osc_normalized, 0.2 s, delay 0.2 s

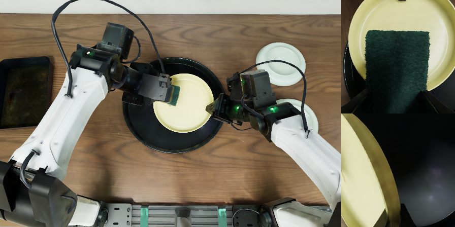R 310 -83 114, 31 56 -77, -7 -79 -61, 8. L 332 76 192, 13 -55 -83, -93 23 -29, 42. Camera 63 35 788, 32 0 -95, 1 -100 0

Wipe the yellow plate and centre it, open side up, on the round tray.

[0.035, 0.006, 0.011, -0.004, -0.023, 0.026, 1.00, 0.012, -0.035, -0.015, 0.001, -0.002, -0.005, 1.00]
